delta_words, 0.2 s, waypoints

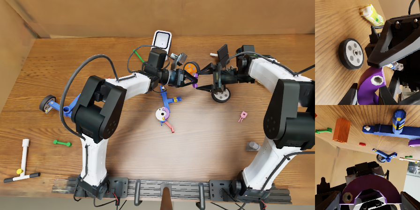R 138 615 359, -89 43 13, -5 19 -98, 61. L 117 629 367, 94 33 3, 31 -84 -45, 20. Camera 748, -4 92 38, 100 5 0

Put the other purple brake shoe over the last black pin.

R right 0 close 20 L left 1 down 2 near 2 tipaway 0 close 20
